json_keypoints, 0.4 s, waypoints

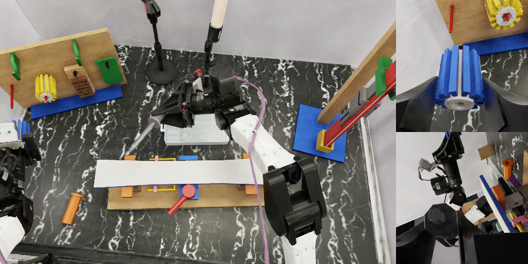R 408 86 203, -6 98 -19, -33 -20 -92, 22. L 327 455 153, 92 37 -15, 33 -92 -23, 54. Camera 57 -41 893, 41 3 -91, 10 -100 1
{"right": {"points": [414.8, -31.6, 226.1, 414.9, 90.2, 222.7, 401.0, 81.8, 183.6]}, "left": {"points": [216.9, 411.1, 171.0, 339.1, 421.6, 144.1, 314.8, 489.1, 161.0]}}

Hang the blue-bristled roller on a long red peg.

{"right": {"points": [414.8, -31.6, 226.1, 411.2, 88.0, 212.4, 404.6, 84.0, 193.9]}, "left": {"points": [228.1, 430.1, 159.1, 344.4, 460.8, 144.2, 332.8, 490.7, 152.8]}}
